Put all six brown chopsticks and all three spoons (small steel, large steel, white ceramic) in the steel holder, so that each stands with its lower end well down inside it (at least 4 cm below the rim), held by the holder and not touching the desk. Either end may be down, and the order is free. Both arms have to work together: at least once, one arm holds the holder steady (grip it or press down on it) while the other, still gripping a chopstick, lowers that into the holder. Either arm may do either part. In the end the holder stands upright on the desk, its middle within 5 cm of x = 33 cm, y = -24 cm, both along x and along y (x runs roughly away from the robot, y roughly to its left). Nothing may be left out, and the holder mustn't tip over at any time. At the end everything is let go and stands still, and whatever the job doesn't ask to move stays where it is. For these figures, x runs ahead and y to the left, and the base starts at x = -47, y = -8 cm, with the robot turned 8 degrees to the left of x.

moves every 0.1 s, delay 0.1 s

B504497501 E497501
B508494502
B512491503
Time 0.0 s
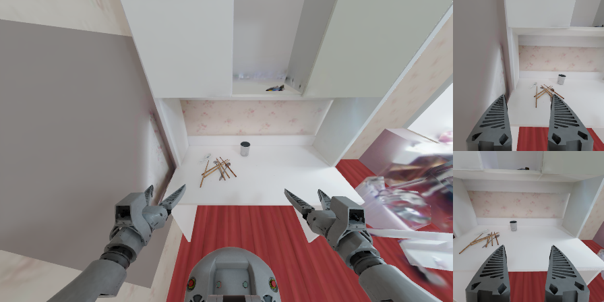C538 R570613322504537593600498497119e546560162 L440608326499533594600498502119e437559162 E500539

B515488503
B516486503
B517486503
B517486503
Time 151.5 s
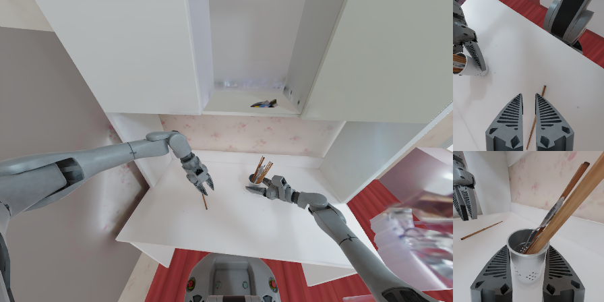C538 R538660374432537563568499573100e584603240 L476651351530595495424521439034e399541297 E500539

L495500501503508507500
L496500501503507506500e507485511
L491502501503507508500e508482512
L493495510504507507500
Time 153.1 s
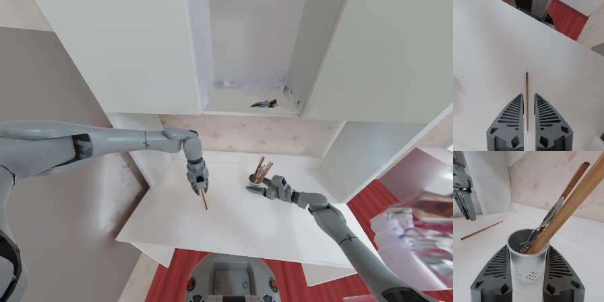C538 R538660374432537563568499573100e584603240 L465655351500600500407500464029e409527307 E500539

L504498500
L503499501
hold
hold
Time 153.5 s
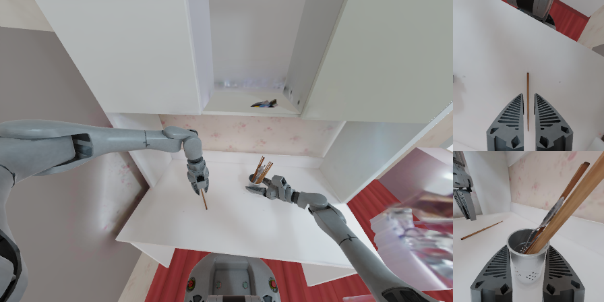C538 R538660374432537563568499573100e584603240 L466654352501600500407501463029e409527307 E500539

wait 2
L500505500
L500510500
L500516500
L499521500e510501507
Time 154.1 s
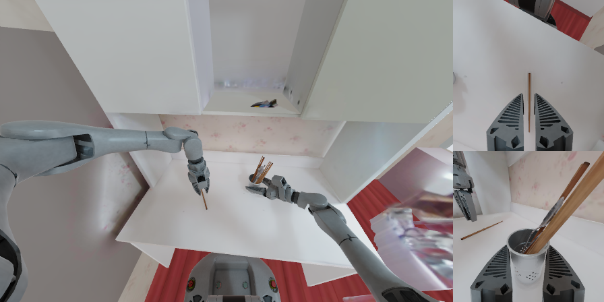C538 R538660374432537563568499573100e584603240 L467656352502600500407502463029e409528308 E500539

L498522500e511499507
L499515504
L500514502
L498515500
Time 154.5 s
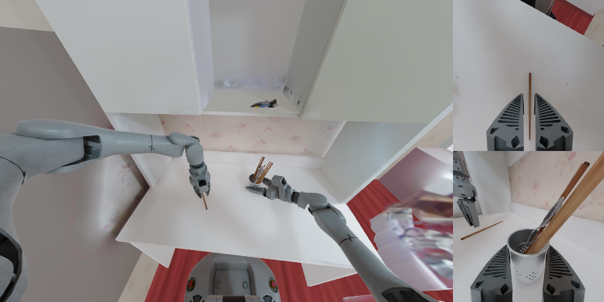C538 R538660374432537563568499573100e584603240 L467663352502600500407502463029e413529310 E500539

L497511500
L497509499
L497510499e506497504
L497510499e507496504
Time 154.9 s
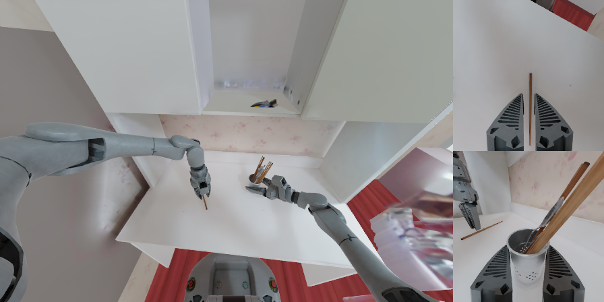C538 R538660374432537563568499573100e584603240 L467667352502600499407502463029e414530311 E500539

L500504503
L500505502
L498506499
L498506497
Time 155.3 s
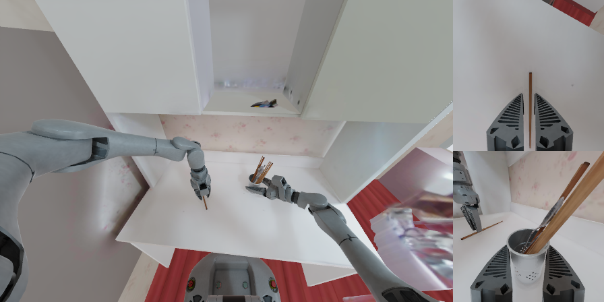C538 R538660374432537563568499573100e584603240 L467669353502600500407502463029e416530312 E500539

L498506497
L498505498
L498503499
L497503499
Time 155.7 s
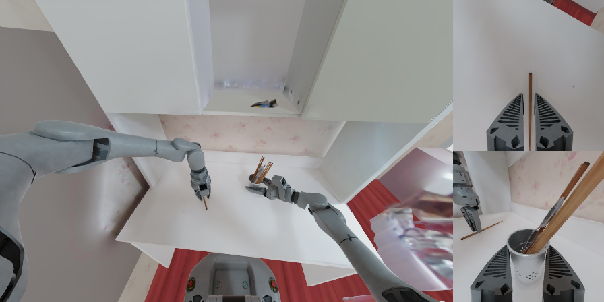C538 R538660374432537563568499573100e584603240 L467670352502600500407502463029e416531312 E500539

L497503499
L498502499
hold
hold
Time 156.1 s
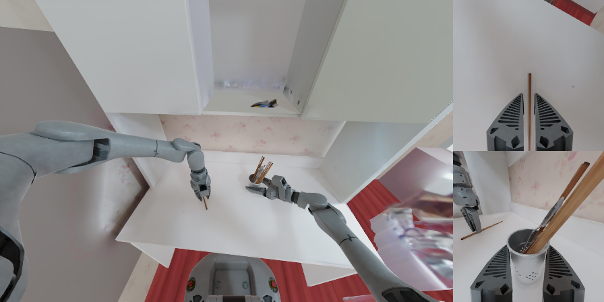C538 R538660374432537563568499573100e584603240 L467671352502600500407501463029e417531312 E500539

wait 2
L500501500
L500502500
L500502500
L500502501
L500502501
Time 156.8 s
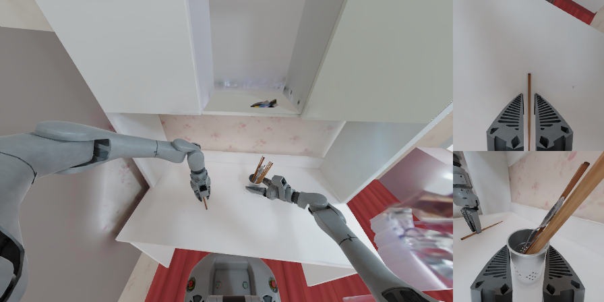C538 R538660374432537563568499573100e584603240 L467671352502600500407501463029e417531312 E500539

L500502500
L500502500
L500502500
L500502500
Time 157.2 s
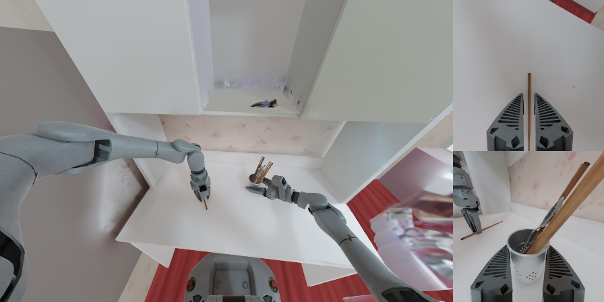C538 R538660374432537563568499573100e584603240 L466672352502600500407501463029e417531312 E500539

L501502500e504496503
L501502500e504496503
L500500500
L500500500
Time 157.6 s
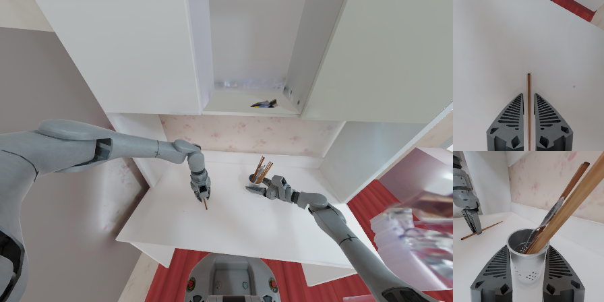C538 R538660375432537564568499573100e584603240 L466673352501600500407501464029e418531313 E500539

L500499500
L500498499
hold
hold
hold
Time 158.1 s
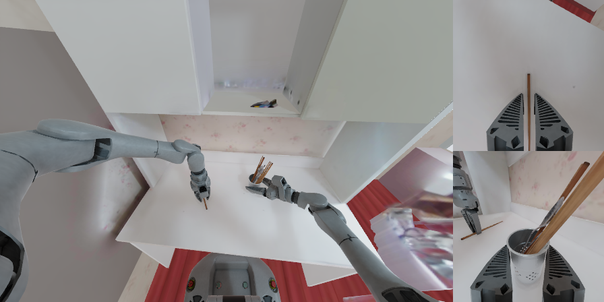C538 R538660375432537564568499573100e584603240 L466672352501600500407501464029e418530313 E500539

L501499500500500500491
L501499500500500500491
L500500500500500500483
L500500500500500500486
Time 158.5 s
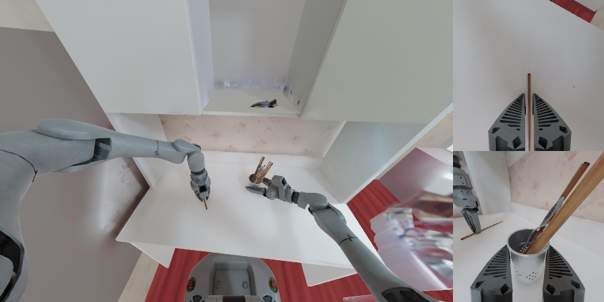C538 R538660375432537564568499573100e584603240 L467672352501600500407501464015e418530312 E500539

L500500499500500500490
L500501500500500500494
L500501500500500500495
L500501500500500500495
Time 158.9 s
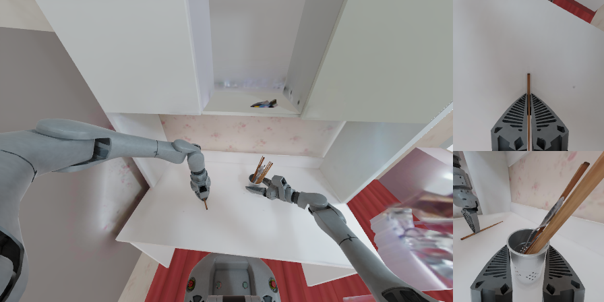C538 R538660375432537564568499573100e584603240 L467672352501600500407501464006e417530312 E500539

L500495500
L500488500
L503477501
L506468503
L509470506
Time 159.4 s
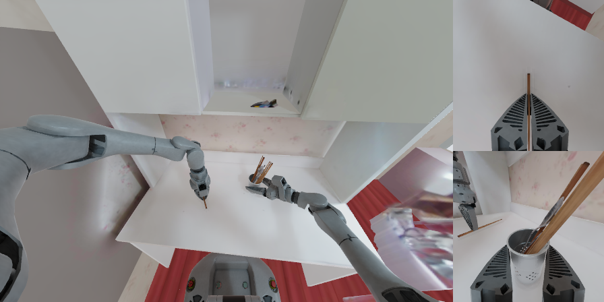C538 R538660374432537564568499573100e584603240 L467664351501600500407501464006e416527312 E500539

L509476506
L506487503
L503495502e504493502
L501499501e504495502
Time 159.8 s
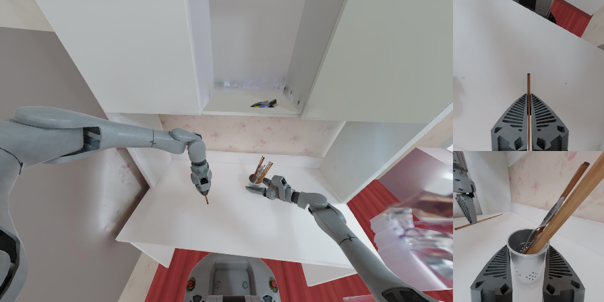C538 R538660374432537564568499573100e584603240 L469659352501600500407501463006e415523312 E500539

L503498503
L503499502
L503499501
L502499501
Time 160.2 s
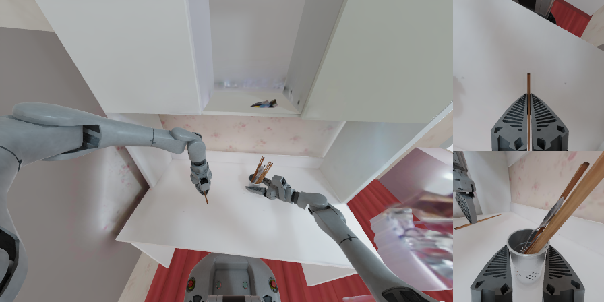C538 R538660374432537564568499573100e584603240 L469658352501600500407501463006e416522312 E500539

hold
L506496501499497497506
L511493500498494494500
L514489501497490491500
L515487502496487488500
L516486502496486487500
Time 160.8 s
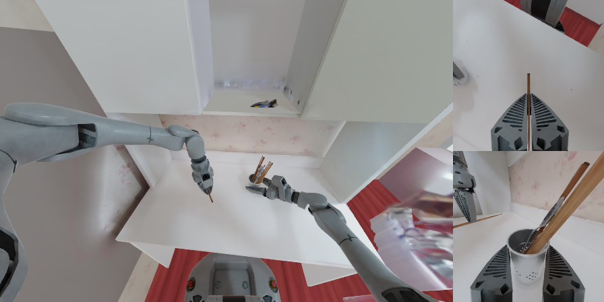C538 R538660374432537564568499573100e584603240 L477653352514599497413511452006e413521310 E500539

L515487501496485488500
L516486500496485488500
L517486500496486487500
L517486500496486487500
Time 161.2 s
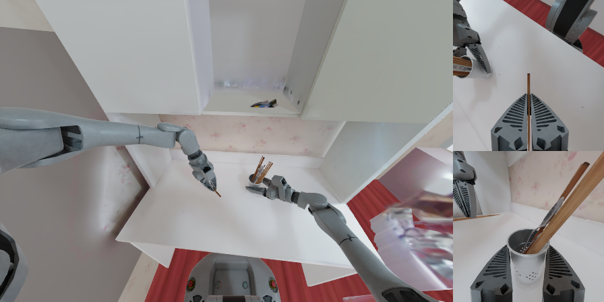C538 R538660374432537564568499573100e584603240 L484648352531595496426522437006e407521306 E500539

L517487499496486487500
L517487499496486487500
L517487500495486488500
L517486501495486488500
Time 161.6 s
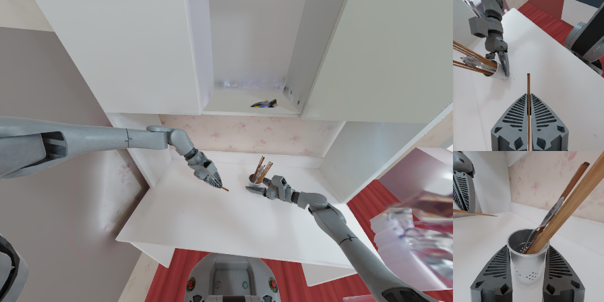C538 R538660374432537564568499573100e584603240 L493641352549587499445530422006e401523301 E500539

L518485501496486487500
L518485501496485487500
L518484502495485488500
L519483504495486488500
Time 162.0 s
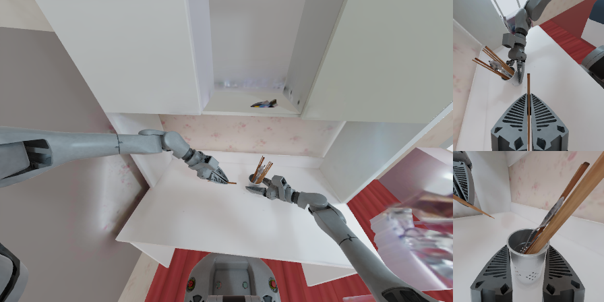C538 R538660374432537564568499573100e584603240 L503633353565576506468534411006e396525296 E500539

L520482505496486487500
L520482505496486487500e491511488
L520482505496487487500
L521484504495487488500
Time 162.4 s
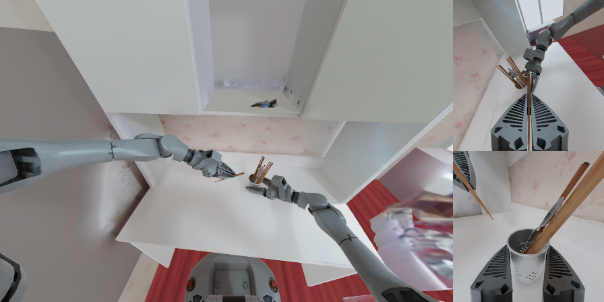C538 R538660374432537564568499573100e584603240 L512624357576563516493533406006e393527293 E500539

L522481506495487488500
L522478509496487488500
L521479510496488489500
L521479510496489489500
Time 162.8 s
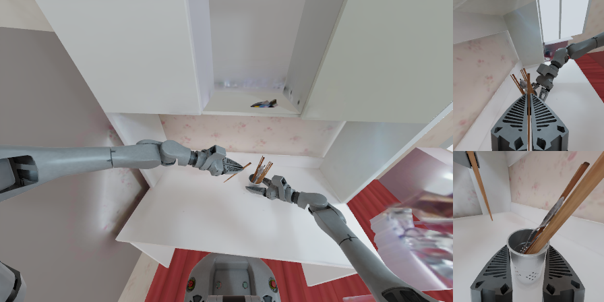C538 R538660374432537564568499573100e584603240 L522614360582550528517526405006e392530291 E500539

L522478511496489489500
L523478511496489490500
L524477511497490490500
L524478511497490490500e506514506
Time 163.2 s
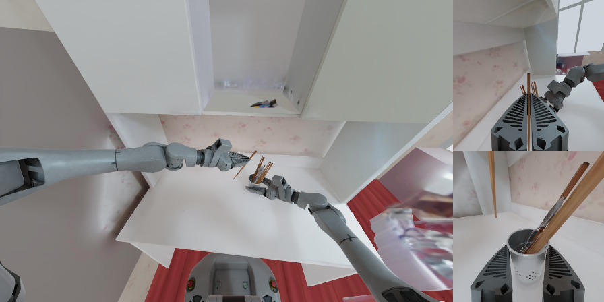C538 R538660374432537564568499573100e584603240 L531603367583538541538516409006e394533293 E500539

L525478511497490489500e508517507
L526486509495490489500
L528486511496490489500
L524500509498492491500
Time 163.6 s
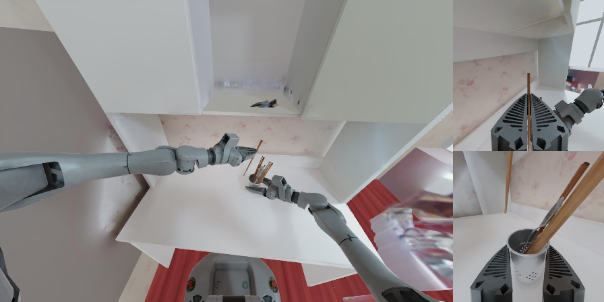C538 R538660374432537563568499573100e584603240 L540595373581529552552506415006e398538296 E500539

L519519506498495494500
L510532503498498497500
L505536501e511528499
L502536499e508527496
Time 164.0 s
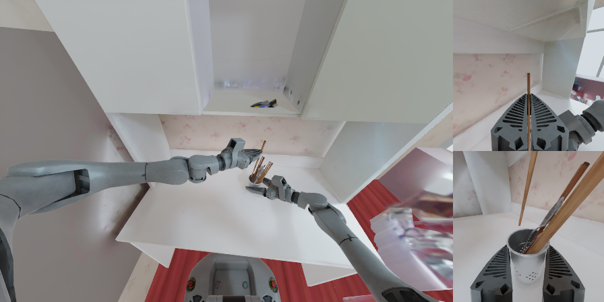C538 R538660374432537563568499573100e584603240 L546602376579524556558500419006e404547299 E500539

L501536497
L501521497
L501518497
L501519498
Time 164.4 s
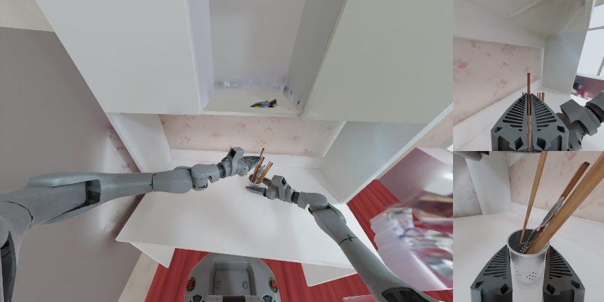C538 R538660374432537563568499573100e584603240 L546613376579524557558499419006e406554298 E500539

L500517497
L501513497
L501513498
L501513498
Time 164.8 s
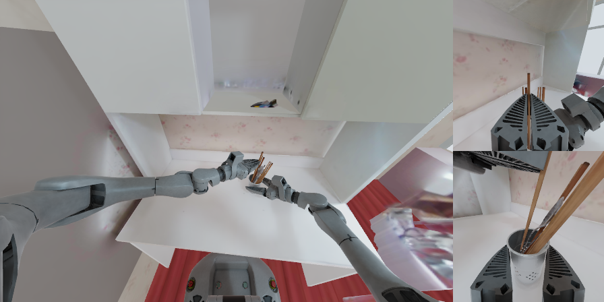C538 R538660374432537563568499573100e584603240 L546618376579524557558499419006e408557298 E500539

L500508498
L500507497
L501507497
L501508497
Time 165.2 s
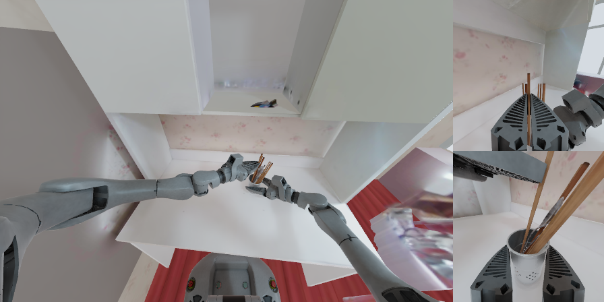C538 R538660374432537563568499573100e584603240 L546621376579524557559499419006e409559298 E500539

L501507498
L501507498
L501507497
L501505497e500507496
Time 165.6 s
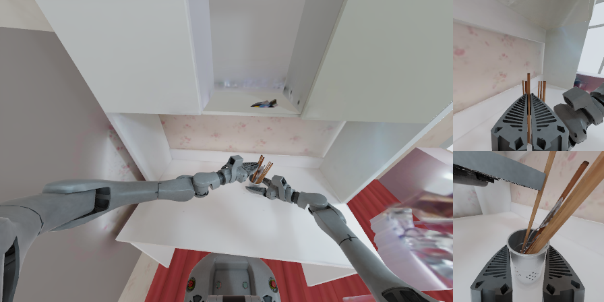C538 R538660374432537563568499573100e584603240 L546624376579524557559499419006e410560298 E500539

L501503497501500500519e500506497
L500504497500500500519
L501503498500501501511
hold
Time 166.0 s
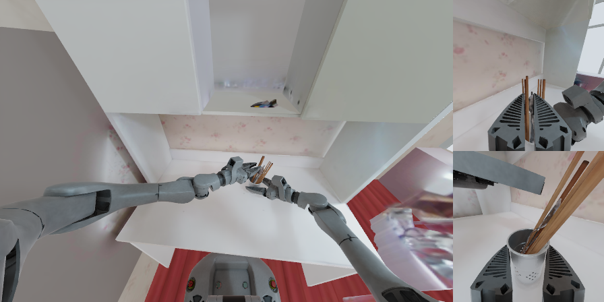C538 R538660374432537563568499573100e584603240 L546625376579524557559499419023e410562297 E500539

hold
hold
hold
hold
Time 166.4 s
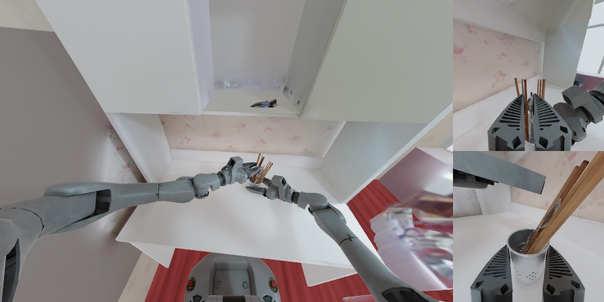C538 R538660374432537563568499573100e584603240 L546625375579524556558499419023e410561297 E500539

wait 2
R500500500499500500514 L494501496
R500500500499500500506 L488501492
R500500500500500500516 L479500486
R500500500500500500512 L473500482
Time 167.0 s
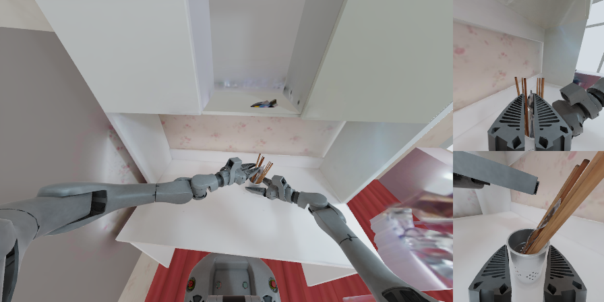C538 R538660374432538563568499573110e584603240 L543625373579524556558500418023e407561295 E500539

R500500500500500500508 L471501482
L472500483
R505498496 L475500485
R509496492 L477500486e484497482
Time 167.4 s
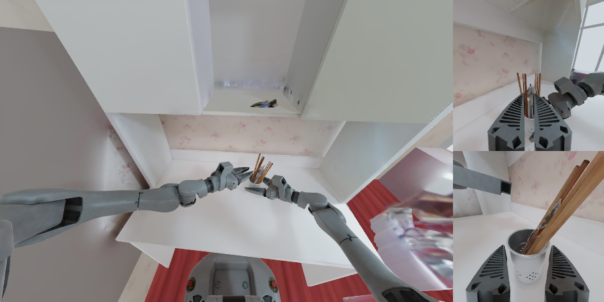C538 R538660374432537563568499573118e585603240 L533625366579524556558500418023e399558289 E500539

R514493487 L480500488e486498483
R517492482 L482501488
R518492480 L486500490
R517493480 L488498493
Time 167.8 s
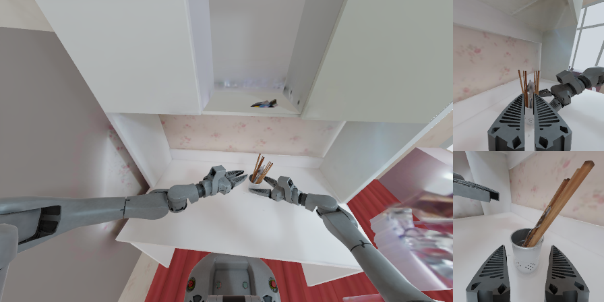C538 R545656369433537564568498573118e588602235 L526625361579525556558500418023e394556283 E500539

R516493483 L491499495
R513495485 L493500496
R507497490 L496499497
R506498492 L499499498
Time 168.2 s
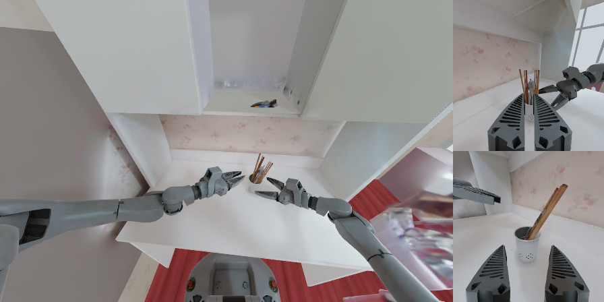C538 R551653364433537564568499573118e591600229 L522625359579524556558500419023e392555281 E500539

R507496493
R506496493
R503498495
R503499496
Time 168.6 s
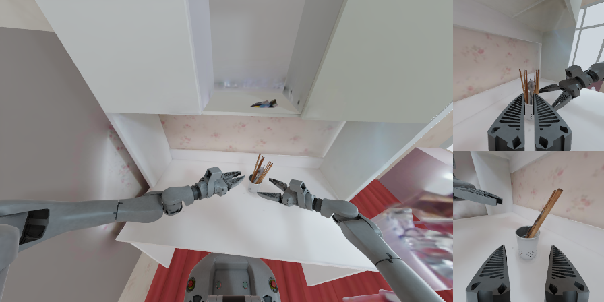C538 R553652361433538563568499573118e593599227 L522625359579524556558500419023e392555281 E500539

R503498497
R503497496
R503497497
R503497497
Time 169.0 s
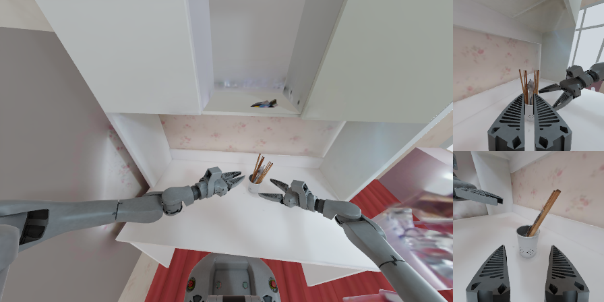C538 R554652360433538563568499573118e593599226 L522625359579524556558500418023e392555281 E500539

R503497497
R502498497
hold
hold
